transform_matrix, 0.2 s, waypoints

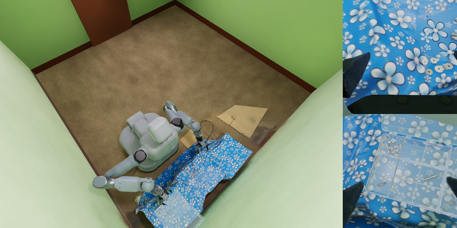R 394 -234 238, 60 21 -78, 32 -95 0, 101. L 295 320 108, 77 -26 -59, -29 -96 4, 101. Camera 440 -253 1860, -36 31 -88, 66 76 0
right matrix: 0.734 0.324 0.596 0.394 0.250 -0.946 0.207 -0.234 0.631 -0.003 -0.776 0.238; gripper: 0.101
left matrix: 0.575 -0.286 0.767 0.295 -0.135 -0.957 -0.256 0.320 0.807 0.043 -0.589 0.108; gripper: 0.101

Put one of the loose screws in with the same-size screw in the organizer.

right matrix: 0.738 0.332 0.588 0.391 0.258 -0.943 0.209 -0.222 0.624 -0.002 -0.782 0.235; gripper: 0.094
